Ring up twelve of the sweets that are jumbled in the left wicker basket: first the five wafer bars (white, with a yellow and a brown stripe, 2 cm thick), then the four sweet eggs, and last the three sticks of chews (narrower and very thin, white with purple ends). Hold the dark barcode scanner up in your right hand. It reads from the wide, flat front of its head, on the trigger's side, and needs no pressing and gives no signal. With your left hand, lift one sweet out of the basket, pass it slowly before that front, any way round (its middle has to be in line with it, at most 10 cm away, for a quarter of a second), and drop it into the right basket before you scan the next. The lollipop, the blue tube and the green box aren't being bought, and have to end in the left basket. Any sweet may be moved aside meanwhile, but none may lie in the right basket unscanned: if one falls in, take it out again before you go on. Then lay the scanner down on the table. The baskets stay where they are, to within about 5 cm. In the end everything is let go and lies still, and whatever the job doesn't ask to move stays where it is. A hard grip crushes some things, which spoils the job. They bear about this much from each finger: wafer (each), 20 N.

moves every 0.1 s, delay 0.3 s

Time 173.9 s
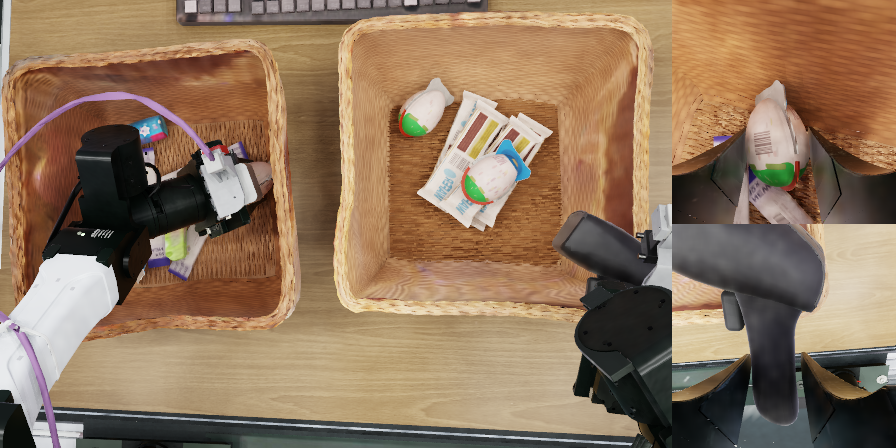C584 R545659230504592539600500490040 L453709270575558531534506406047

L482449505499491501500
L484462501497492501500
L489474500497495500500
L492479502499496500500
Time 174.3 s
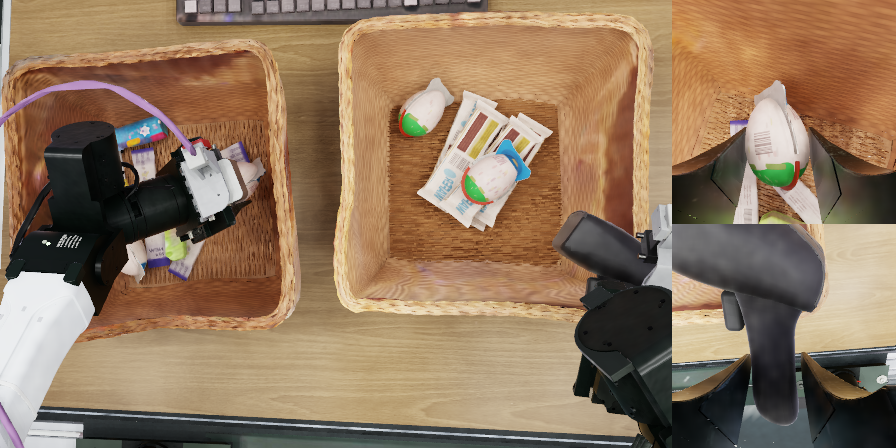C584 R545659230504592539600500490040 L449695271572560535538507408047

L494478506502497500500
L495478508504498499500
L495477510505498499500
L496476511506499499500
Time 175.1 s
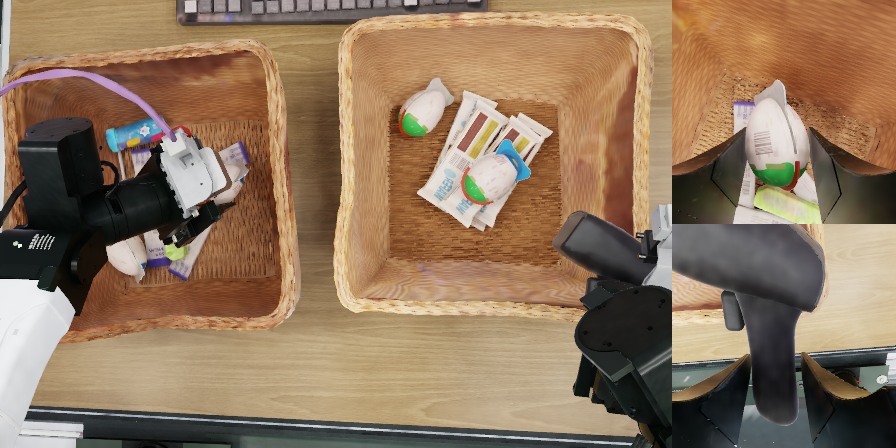C584 R545659230504592539600500490040 L447689271569562536543505410047

L501503499
L502502499
L502502500
L502502500
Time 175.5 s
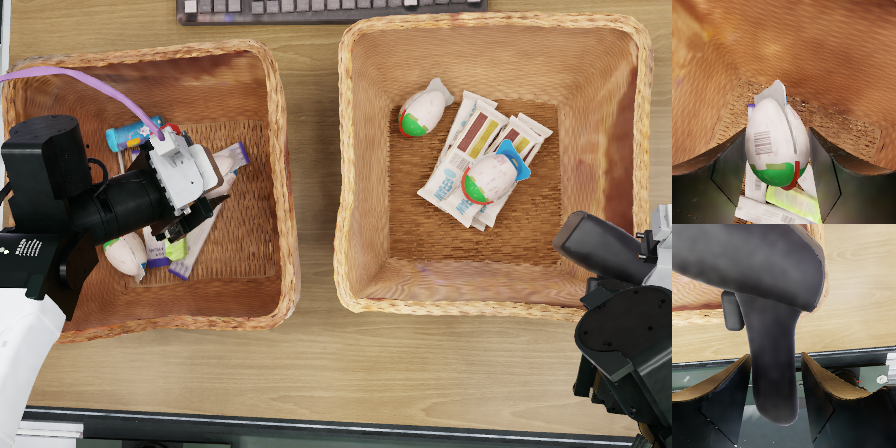C584 R545659230504592539600500490040 L446688271569562537543506410047

L502502500
L501502500
L501502500
L501503500
L500502500
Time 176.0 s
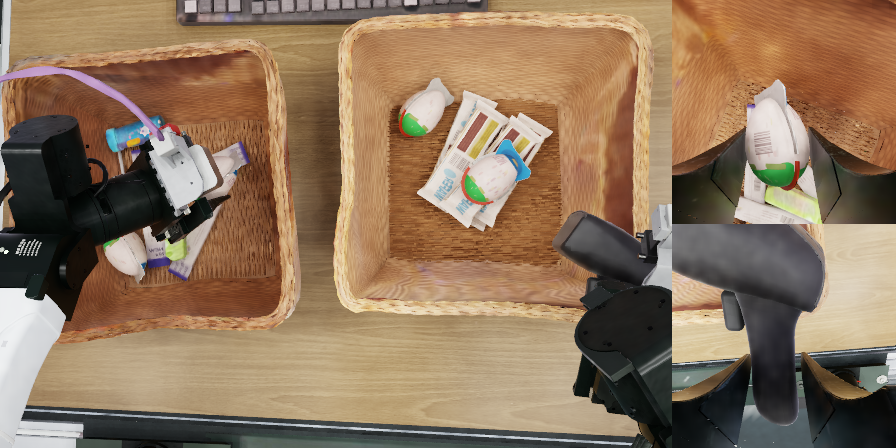C584 R545659230504592539600500490040 L447687271570561537543506410047

L500502500
hold
hold
hold
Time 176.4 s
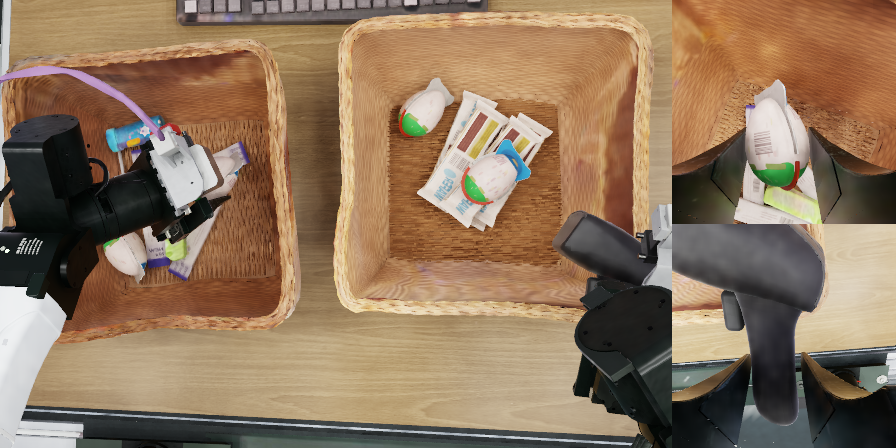C584 R545659230504592539600500490040 L447688271570561536543505410047

L501491500500498500500
L503481499500497500500
L508457498500493499500
L512434497500489499500
L525418495501485499500
L536415492500482499500
L550432487496479499500
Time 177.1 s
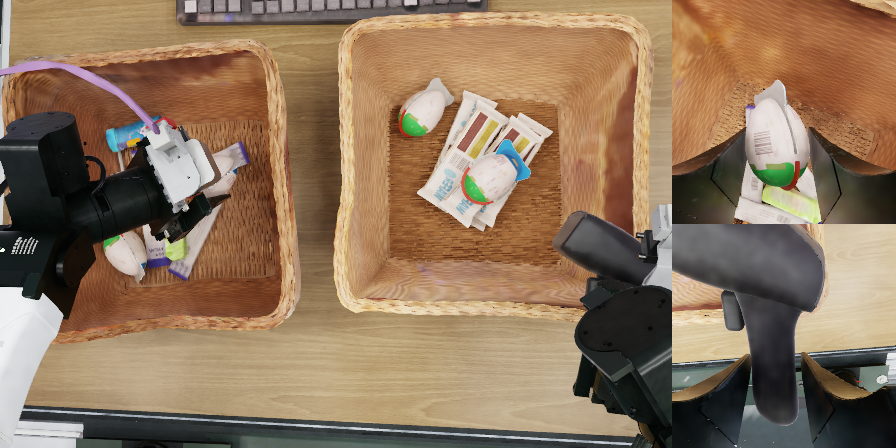C584 R545659230504592539600500490040 L448681271570561538546503411047

L557449486493476499500
L562468488492473500500
L564476491494470500500
L565485496496469500500
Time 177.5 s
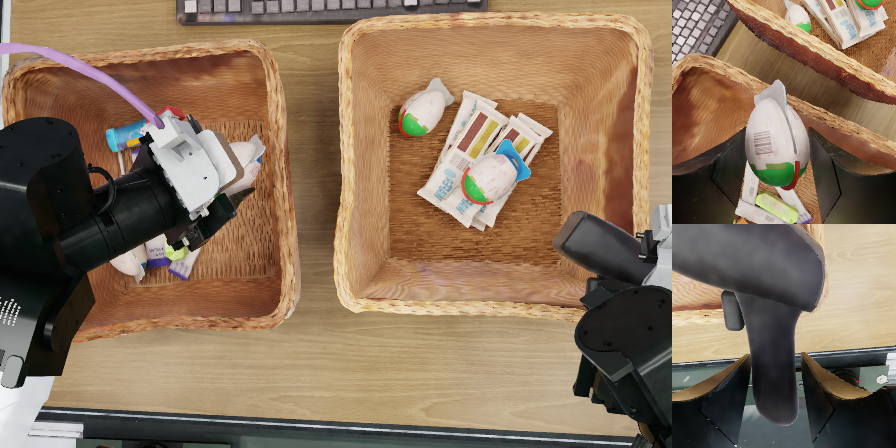C584 R545659230504592539600500490040 L469654267568557546554504416047

L566492499497468500500
L564496501499468500500
L563495503501468499500
L554496506503470498500
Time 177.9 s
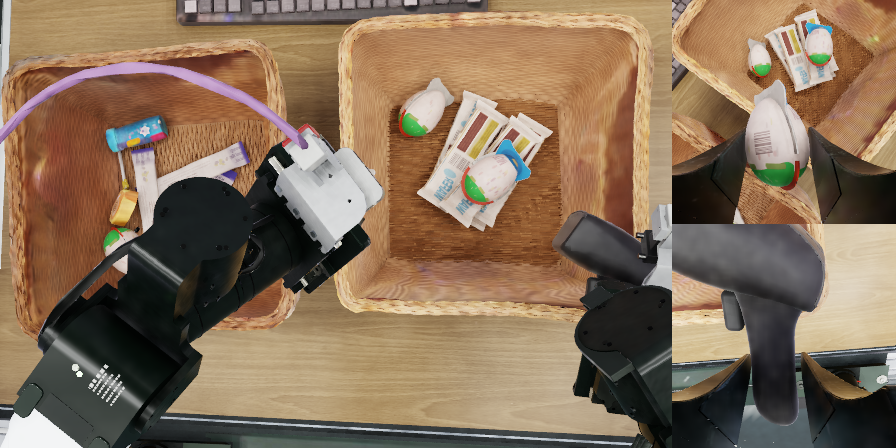C584 R545659230504592539600500490040 L493650261561560551564500423047

L545498508504472498500
L524503514504477499500
L509506519504482499500
L496506521504486500500
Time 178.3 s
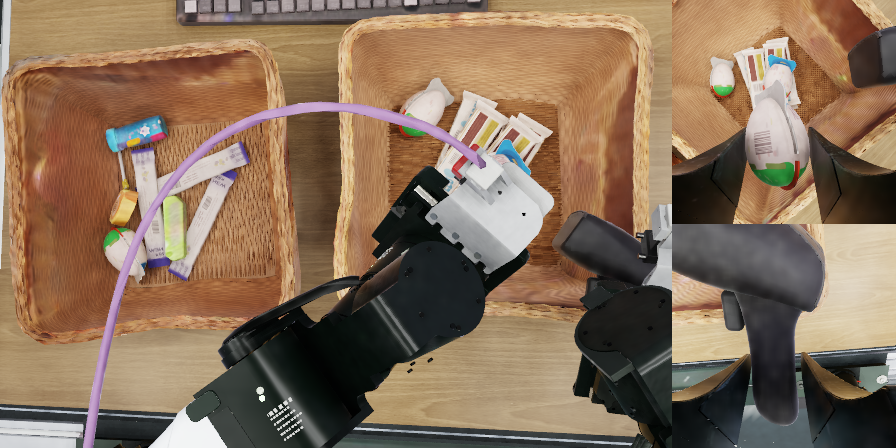C584 R545659230504592539600500490040 L519652256550562560577499436047

L494502520505489499500
L496501521506491498500
L498503521506492498500
L499507521506493499500
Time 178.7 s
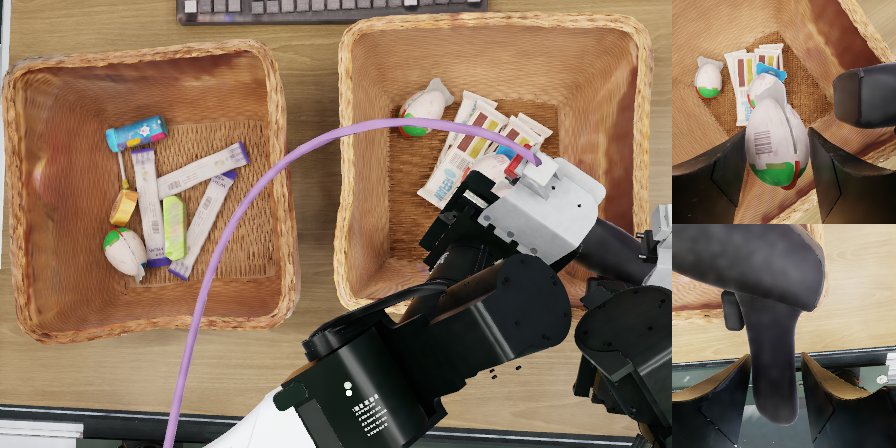C584 R545659230504592539600500490040 L521657258545564562581499442047

L500511520505493500500
L499514519504493500500
L499515519504494501500
L500520522504494501500
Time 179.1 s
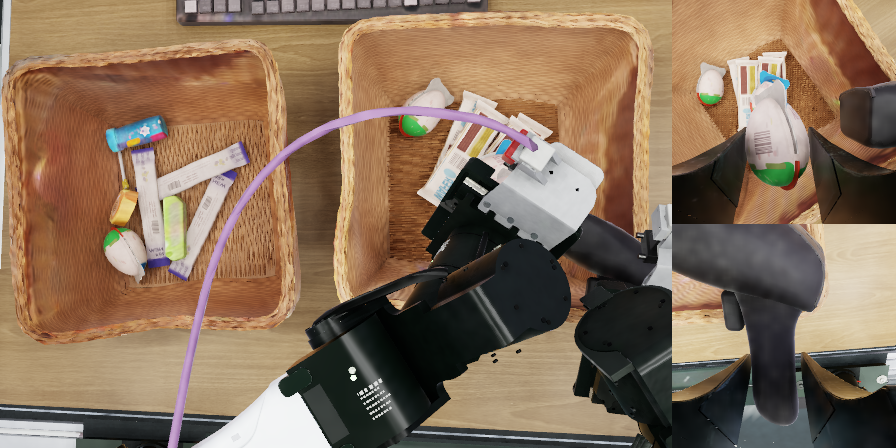C584 R545659230504592539600500490040 L522657261546562564582498443047

L502525526504495501500
L496541533501495502500
L488555539498496504500
L480557539496496505500
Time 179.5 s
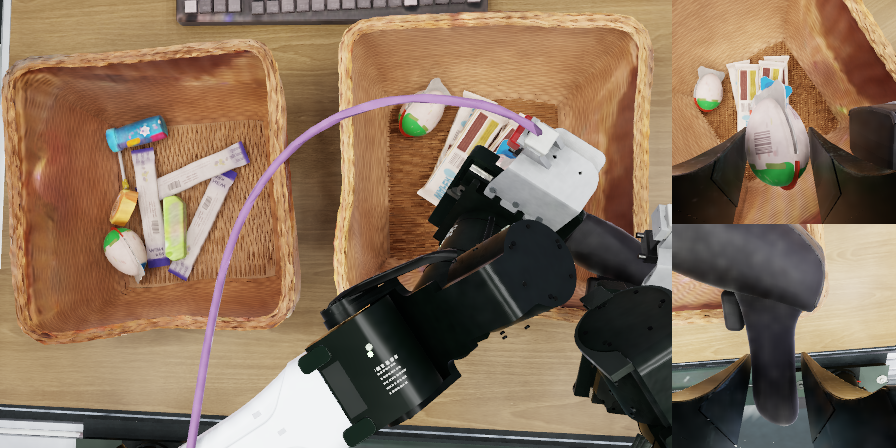C584 R545659230504592539600500490040 L524664266544562565583498445047

L476551536496497506500
L481535526498498504500
L488521517500500503500
L494510510502500501517
